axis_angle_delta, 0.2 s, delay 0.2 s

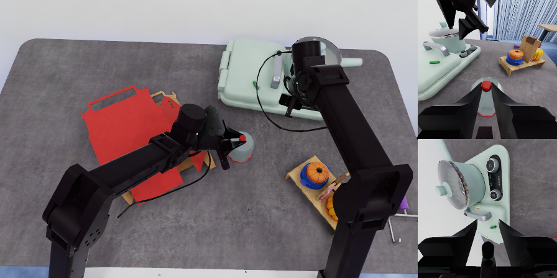R 536 -263 172, 58 -9 -81, -76 31 -58, 47. L 396 -117 117, 22 -89 -40, -97 -24 0, 19. Camera 0 2 850, 48 -4 -88, -2 -100 3

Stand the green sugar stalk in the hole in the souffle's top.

right position: 0.1 1.8 -1.1; rotation: 0.74 0.17 -0.65 18.9; gripper: 4.8
left position: 0.0 0.0 0.0; gripper: 0.0
